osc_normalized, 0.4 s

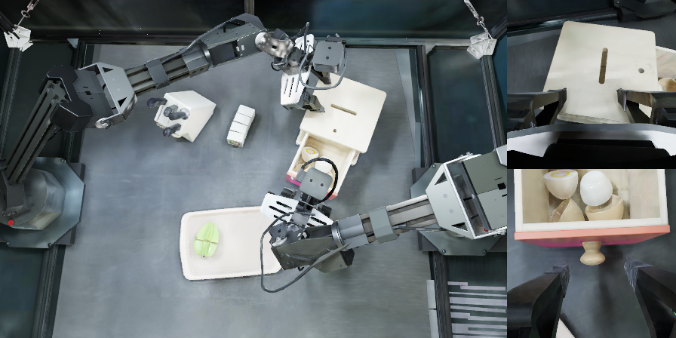R 10 -132 69, 57 -27 -78, -41 -91 2, 47. L 227 -164 122, -17 -67 -72, -97 23 2, 61. Camera -141 -25 894, 25 1 -97, 2 -100 -1

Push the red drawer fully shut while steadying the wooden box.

[-0.004, 0.000, -0.013, -0.002, -0.018, 0.002, -0.50, -0.008, -0.008, -0.074, -0.005, -0.008, 0.007, -1.00]
